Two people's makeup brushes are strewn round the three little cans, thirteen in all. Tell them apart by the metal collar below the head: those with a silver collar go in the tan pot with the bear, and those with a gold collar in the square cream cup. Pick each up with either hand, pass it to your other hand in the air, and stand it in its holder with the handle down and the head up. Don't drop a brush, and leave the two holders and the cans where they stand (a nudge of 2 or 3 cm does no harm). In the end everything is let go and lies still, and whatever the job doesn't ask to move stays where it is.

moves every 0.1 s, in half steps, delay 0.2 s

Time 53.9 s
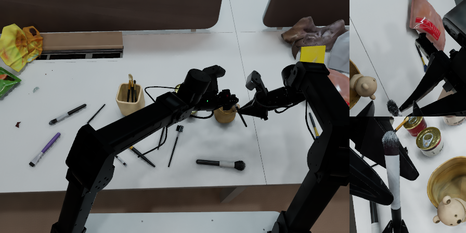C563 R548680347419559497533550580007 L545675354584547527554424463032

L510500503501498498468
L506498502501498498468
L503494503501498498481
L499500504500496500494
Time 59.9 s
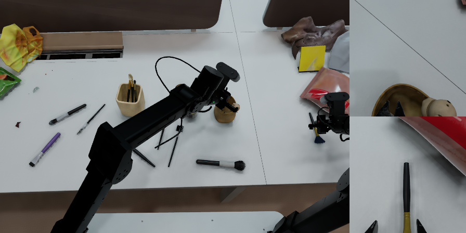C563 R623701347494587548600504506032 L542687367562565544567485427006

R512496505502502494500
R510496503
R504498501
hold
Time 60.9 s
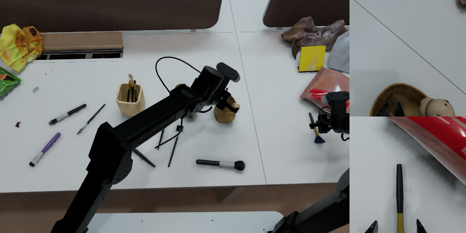C563 R625701348497587549600500505032 L543687367562565543567485427009

R497564519
R499546520
R498532514
R499518504
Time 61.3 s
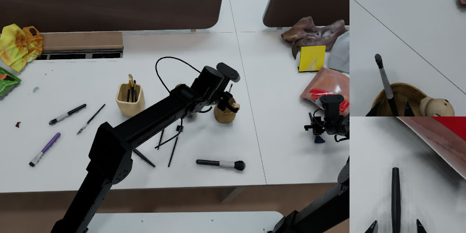C563 R625711351497587549600500506032 L543688367562566543567485427020

R497512500
R497510497499500502467
R495512496499500502467
R497512495497500503480
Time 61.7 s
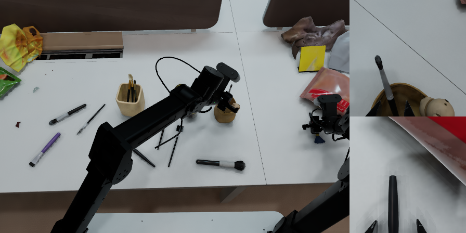C563 R626712353498586550600499505020 L543688367562566543567485427020

R495512493497500503492
R495510493497500503492
R495510496497500503492
R495496496 L488488492
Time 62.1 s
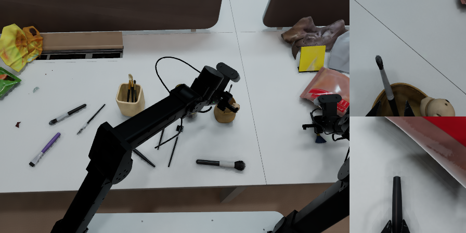C563 R626712353498586551600499505008 L543688367562566543567485427020

R497482495 L476476482
R495442493 L451452466
R497402497 L434430454
R502418504 L455448469
R502460504 L485476490
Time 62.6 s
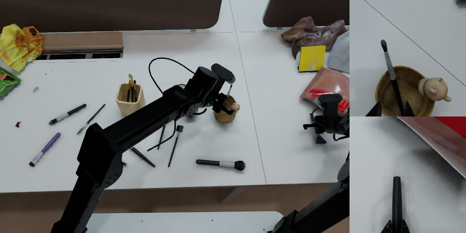C563 R625707351496588548600502505008 L536683362561567543567484428020

R497494497 L498508496
R500494500 L498512496
R503492503 L500508497
R502492504 L501506498
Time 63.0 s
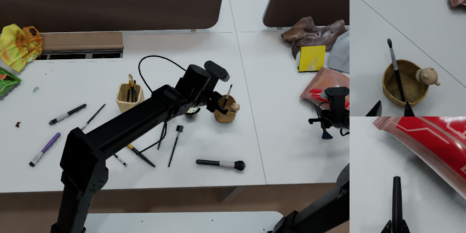C563 R625700352496587549600501505008 L532676360562565544567484428020

R503492503 L501506498
R503492503 L501506498
R503494503 L500504500
R500494503
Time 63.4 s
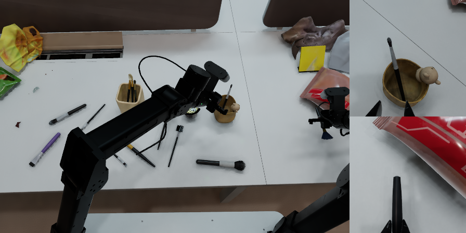C563 R625700352496587549600501505008 L532677360562565544567485427020

R500496503
hold
hold
hold
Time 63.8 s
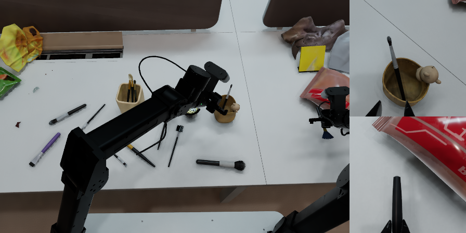C563 R625700352497587549600501505008 L532677360562565544567485427020

R475488502497502503492 L493494496507502498522
R452478504493506508492 L482488493514502496522
R438472502491508511492 L478476492521504494513
R440476499490512512492 L479462497525502492500
